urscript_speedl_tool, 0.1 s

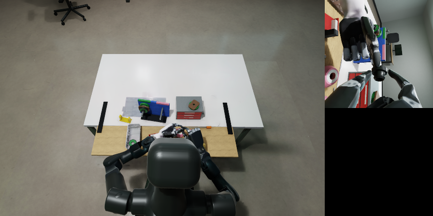R 108 1055 506, -62 20 76, 1 -97 26, 31, tips 8 91 174, 9 141 188, -5 90 119, -23 94 124, -42 95 121. L 97 1060 515, 88 -38 -27, 37 22 90, 28, tips -14 110 164, -14 163 173, 1 110 113, 22 112 112, 38 116 113. Camera 1257, -1 85 53, 100 1 0

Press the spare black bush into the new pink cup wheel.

speedl(in_tool([0.007, 0.002, -0.003, 0.00, 0.00, 0.00]), a=5) # right
rq_move(149) # right
set_thumb([0.000, 0.000, 0.000]) # right
set_index([-0.001, 0.009, 0.002]) # right
set_middle([0.000, 0.000, 0.000]) # right
set_ring([0.000, 0.000, 0.000]) # right
set_little([0.000, 0.000, 0.000]) # right
speedl(in_tool([0.000, 0.000, 0.000, 0.00, 0.00, 0.00]), a=5) # left
rq_move(255) # left
set_thumb([0.000, 0.000, 0.000]) # left
set_index([0.000, 0.000, 0.000]) # left
set_middle([0.000, 0.000, 0.000]) # left
set_ring([0.000, 0.000, 0.000]) # left
set_little([0.000, 0.000, 0.000]) # left
